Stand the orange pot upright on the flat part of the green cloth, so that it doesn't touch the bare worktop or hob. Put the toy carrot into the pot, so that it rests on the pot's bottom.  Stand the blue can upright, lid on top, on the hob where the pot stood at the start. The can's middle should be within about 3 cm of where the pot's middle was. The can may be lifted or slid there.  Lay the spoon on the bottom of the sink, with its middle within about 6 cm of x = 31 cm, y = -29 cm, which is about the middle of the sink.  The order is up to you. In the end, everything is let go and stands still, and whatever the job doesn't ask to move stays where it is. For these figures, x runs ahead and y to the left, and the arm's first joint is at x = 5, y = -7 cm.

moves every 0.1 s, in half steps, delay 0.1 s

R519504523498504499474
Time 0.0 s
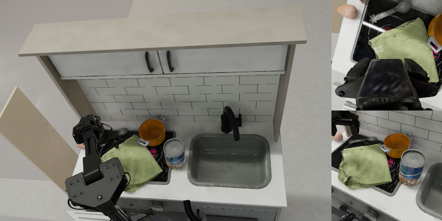C551 R421689370492599514402495479056

R538512541492510499474
R550518552491516496485
R552526549485518494500
R549526545483518495500
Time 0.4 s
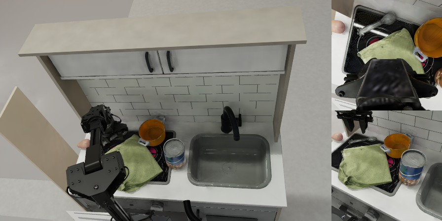C551 R428690379494599515401496486031

R532518523486510497500
R529522520488510497500
R531526525486512497500
R534530529486514497500
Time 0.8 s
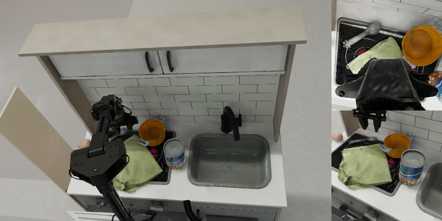C551 R434692387496599511400497495031

R529528520486510497500
R516520509488506497500
R510522502490504498500
R508524501492504499500
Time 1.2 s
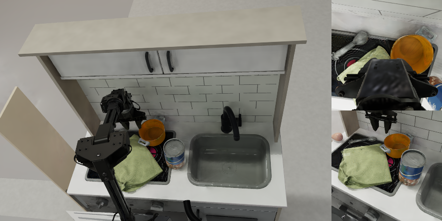C551 R439696392498600507400498501031

R508524501492504499500
R508522501494504498500
R506520502494504498500
R506520500494504500500
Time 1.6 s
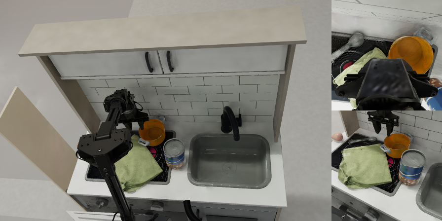C551 R441699392499600504400499502031

R506520502496504500500
R504518501
R502512501
R500508500
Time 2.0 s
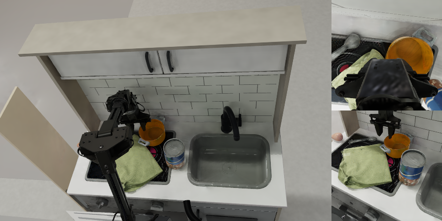C551 R442701393499600502400499504031

R500508500
R500508500
R500508500
R500506500
hold
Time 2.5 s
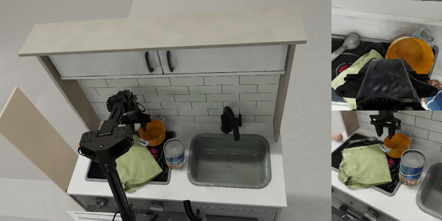C551 R442702393499600502400499504031

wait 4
R498516495
R496532490
R496534490
R496530488
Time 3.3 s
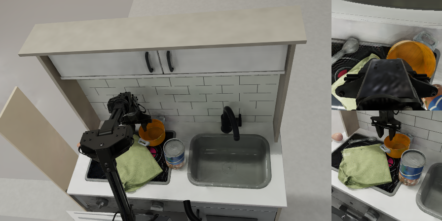C551 R442705394499600504400499505031

R496520494
R497518492
R497512492496498499469
R498506493496500499469
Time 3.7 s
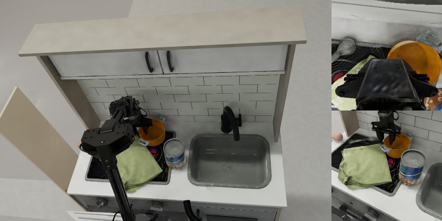C551 R442708394500600504400499505025

R498504493498500499483
R496504494497496501495
R496504494497496501495
R497504492496498499495
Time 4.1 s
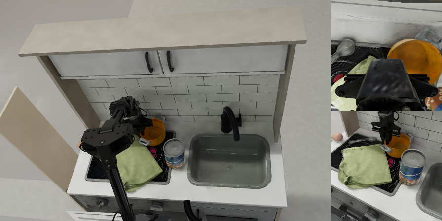C551 R442708394500600504400499507006

R505484498
R509464504
R509452504
R506450500
R504466500
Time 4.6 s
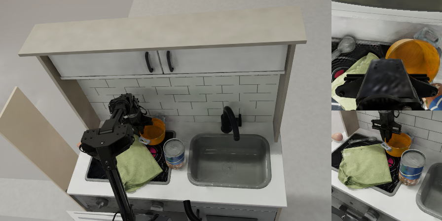C551 R442705393500600501400500506004

R504478501
R503490497
R503490497
R503490499
R503490497
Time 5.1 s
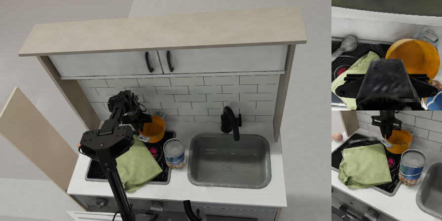C551 R443703393500600501400500506004

R503492499
R500496500
hold
hold
